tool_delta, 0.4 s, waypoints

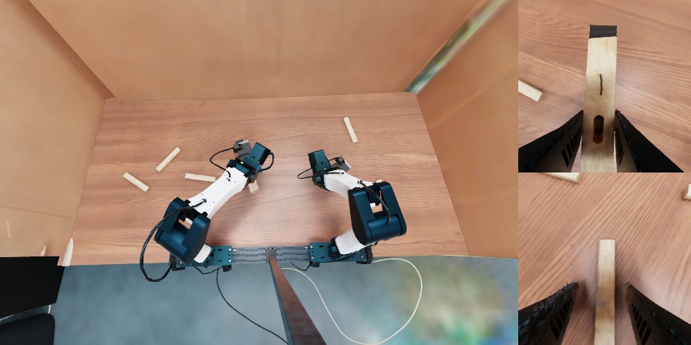R 290 890 297, 46 82 34, 56 3 -83, 58. L -69 808 315, -14 86 49, 96 -1 30, 35. Camera 917, -2 94 33, 100 2 0

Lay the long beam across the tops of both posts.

R492505508498498498499 L497500504501498502465
